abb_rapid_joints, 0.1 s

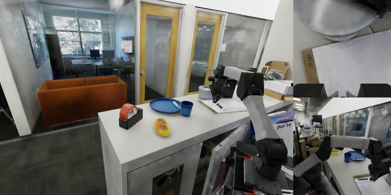R joints -59 141 140 -66 0 1, 275 -452 38, 21 -35 -91, -86 -50 0, 14. Camera 197 624 434, 49 -79 -37, -85 -53 2
MoveAbsJ [-58.7,140.6,140.5,-65.7,0.3,1.1], vmax, fine, tool0;
g_MoveTo 14.3;

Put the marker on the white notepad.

MoveAbsJ [-59.0,142.0,141.8,-65.6,-0.2,-0.1], vmax, fine, tool0;
g_MoveTo 0.0;
